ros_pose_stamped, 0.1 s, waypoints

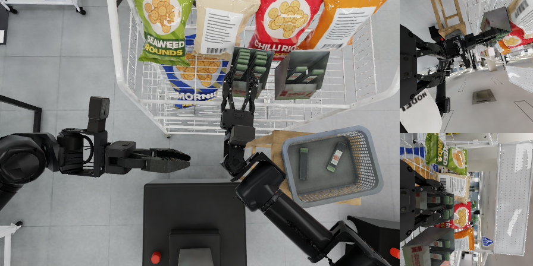R 535 -131 103, 99 -14 -2, -14 -99 1, 35. L 293 22 194, -9 -100 1, -28 4 96, 43. Camera 300 6 697, 11 -3 -99, -2 -100 3
right_pose: {position: {x: 0.5352, y: -0.1311, z: 0.1028}, orientation: {x: 0.714, y: -0.048, z: 0.697, w: 0.053}}
right_gripper: {position: 0.0354}
left_pose: {position: {x: 0.2931, y: 0.0224, z: 0.1938}, orientation: {x: 0.690, y: -0.132, z: 0.066, w: 0.708}}
left_gripper: {position: 0.0427}

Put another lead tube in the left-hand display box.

right_pose: {position: {x: 0.5034, y: -0.1280, z: 0.1040}, orientation: {x: 0.713, y: -0.047, z: 0.698, w: 0.052}}
right_gripper: {position: 0.0348}
left_pose: {position: {x: 0.2935, y: 0.0221, z: 0.1944}, orientation: {x: 0.690, y: -0.130, z: 0.066, w: 0.709}}
left_gripper: {position: 0.0435}
